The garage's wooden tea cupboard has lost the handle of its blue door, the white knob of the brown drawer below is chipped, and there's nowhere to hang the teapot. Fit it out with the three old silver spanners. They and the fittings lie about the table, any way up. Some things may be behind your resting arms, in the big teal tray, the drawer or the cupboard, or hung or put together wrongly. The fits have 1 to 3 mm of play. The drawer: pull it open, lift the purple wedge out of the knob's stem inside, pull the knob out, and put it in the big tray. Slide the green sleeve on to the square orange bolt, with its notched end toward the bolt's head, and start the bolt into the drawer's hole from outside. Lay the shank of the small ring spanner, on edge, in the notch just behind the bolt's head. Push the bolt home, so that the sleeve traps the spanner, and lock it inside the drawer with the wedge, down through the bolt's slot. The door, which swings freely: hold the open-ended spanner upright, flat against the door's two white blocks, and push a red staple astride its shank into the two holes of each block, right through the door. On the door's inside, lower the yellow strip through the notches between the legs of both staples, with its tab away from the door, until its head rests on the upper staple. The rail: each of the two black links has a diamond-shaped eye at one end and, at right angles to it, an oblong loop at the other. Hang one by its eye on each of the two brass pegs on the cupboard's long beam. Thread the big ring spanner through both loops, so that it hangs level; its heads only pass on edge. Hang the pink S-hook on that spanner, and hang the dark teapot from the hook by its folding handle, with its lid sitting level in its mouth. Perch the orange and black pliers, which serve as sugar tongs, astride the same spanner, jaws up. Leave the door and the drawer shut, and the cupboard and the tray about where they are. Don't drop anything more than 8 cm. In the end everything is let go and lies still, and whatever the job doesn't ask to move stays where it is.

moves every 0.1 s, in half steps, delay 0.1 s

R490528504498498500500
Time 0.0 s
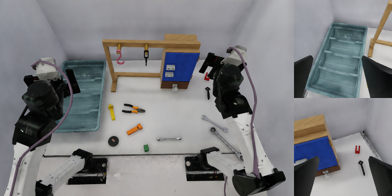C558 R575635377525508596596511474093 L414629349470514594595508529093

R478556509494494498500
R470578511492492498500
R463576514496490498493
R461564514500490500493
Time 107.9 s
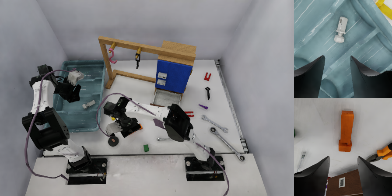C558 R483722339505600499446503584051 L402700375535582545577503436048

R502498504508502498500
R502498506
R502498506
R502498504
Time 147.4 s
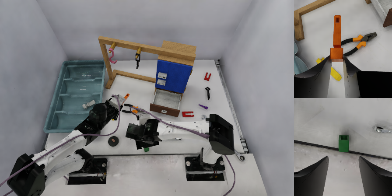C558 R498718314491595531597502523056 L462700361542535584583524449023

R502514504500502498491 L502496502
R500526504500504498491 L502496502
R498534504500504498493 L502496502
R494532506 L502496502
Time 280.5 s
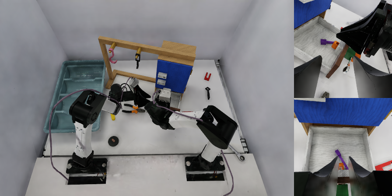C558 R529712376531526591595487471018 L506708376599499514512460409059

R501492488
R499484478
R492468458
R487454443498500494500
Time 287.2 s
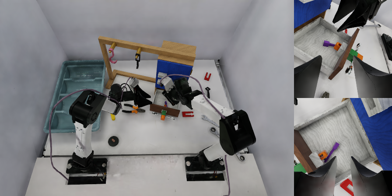C558 R532712380461573555565480573025 L506708376599499514512460409059

R482532495490470498500
R484534497490474498500
R484532495490476498500
R484532497490476500500
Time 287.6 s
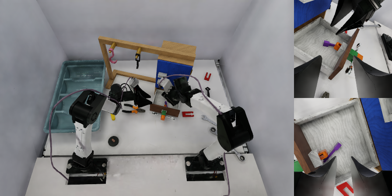C558 R531715380457576549557481580025 L506708376599499514512460409059

R484528497490478500500
R486524495492482502500
R488518493492486502500
R488514491494490504500
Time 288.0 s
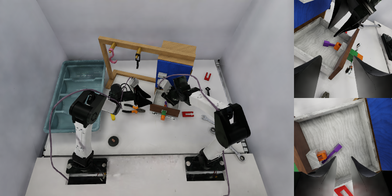C558 R531718381455577545551481584025 L506708376599499514512460409059

R488514491492492504500
R488514493492492504500
R488514493494492504500
R488514493494494502500
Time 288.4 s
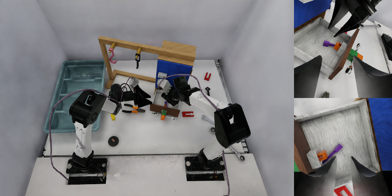C558 R531718381455577544550481584025 L506708376599499514512460409059

R488514493494494502500
R490514492494494502500
R490514492494494502500
R490514492494494502500
R490514492494494502500
R490514492492494502500
R490514492494494504500
R490512492494494502500
R490510492494494504500
R490510494494494502500
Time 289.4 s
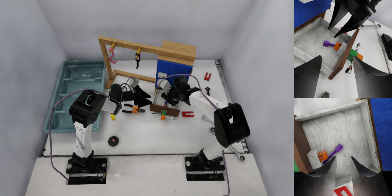C558 R531718380454577544550482585025 L506708376599499514512460409059

R490510494494494502500
R490510494494494502500
R492510494496496502500
R492510492494496502500
R492510492496496502500
R492510492496496502500
R492510492496496502500
R492510494494496502500
R490516496494494504500
R488522499494494506500
R486524501496492508500
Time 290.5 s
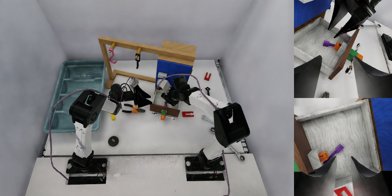C558 R530719380454578543549483585025 L506708376599499514512460409059

R484524505498492510500
R484524507500492510500
R486526505498494508500
R488524499498494506500
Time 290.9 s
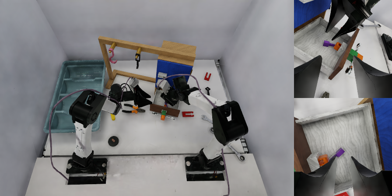C558 R529720382451576542548484586025 L506708376599499514512460409059

R492522494496494504500
R494518492496496504500
R496520492496496504500
R498520492
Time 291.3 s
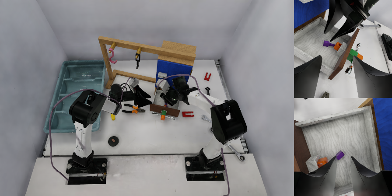C558 R528721382449576541548485587025 L506708376599499514512460409059

R498520492
R498520490
R498522490496496502500
R497522488496496502500
R497522488496496502500
R499522488494496502500
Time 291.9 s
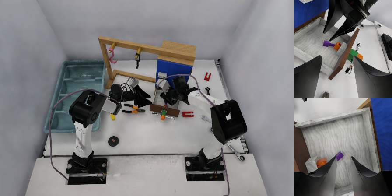C558 R528720383449575542548484586025 L506708376599499514512460409059

R499522488494496500500
R499522488494496500500
R499522488494498500500
R499522488494498500500
R499522488494498502500
R499522488494498502500
R499522488494498500500
R497522488494498500500
R499522488494498502500
R499522488494498502500
R499522488494498500500
R499522488494498500500
R499522488494498500500
R499522488494498500500
R497524488494498500500
R497524488494498502500
R498518490
R496510494
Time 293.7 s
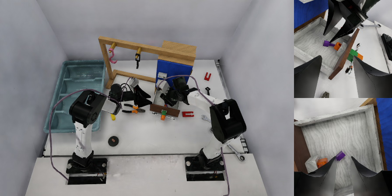C558 R528723382449576540547486587025 L506708376599499514512460409059

R496506496
R496506496
R496506496
R498506496
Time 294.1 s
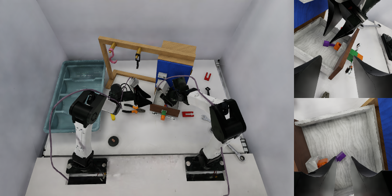C558 R528723382448576540547486587025 L506708376599499514512460409059

R498506496
R498506496
R498506496
R498506496
R498508496
R500506496
R500504498
hold
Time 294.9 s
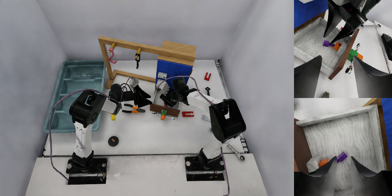C558 R527724381448576539547487587025 L506708376599499514512460409059

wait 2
R498506502
R496510504
R496512504
R494514504
R492514506
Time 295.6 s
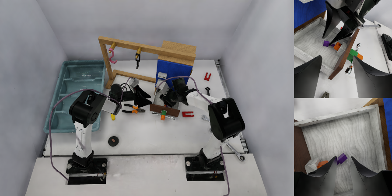C558 R527725382448576539547487588025 L506708376599499514512460409059

R492510504
R494506504
hold
hold
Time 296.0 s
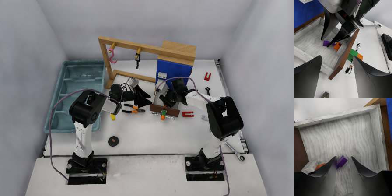C558 R527727383448576539546487588025 L506708376599499514512460409059

hold
hold
R498498500500502500474
R500498500500502500474
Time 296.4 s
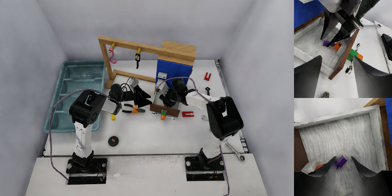C558 R527727383448575539547487588021 L506708376599499514512460409059

R500498500500502500483
R500500500500502498483
R500500500500502498483
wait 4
R510496500
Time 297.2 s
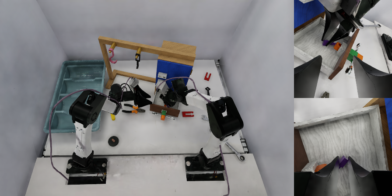C558 R527727383448575539547487587017 L506708376599499514512460409059

R518494497
R532482491
R545472484
R561452473
R571432467
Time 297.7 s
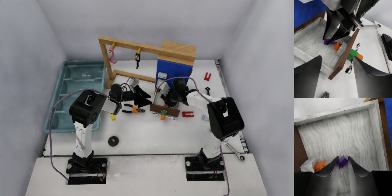C558 R530726382449576540549488587017 L506708376599499514512460409059

R576436460504494500490
R580454452502490502490
R570480449498490500490
R567496441494488500490
